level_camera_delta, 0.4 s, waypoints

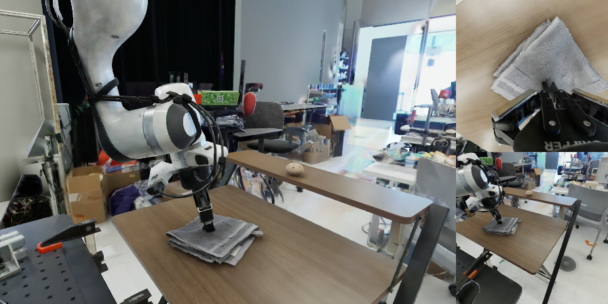R -48 339 609, 21 98 2, -22 3 97, 10. Camera 379, 0 24 97, 100 0 0

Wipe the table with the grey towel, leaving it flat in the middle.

R500500630503500501490
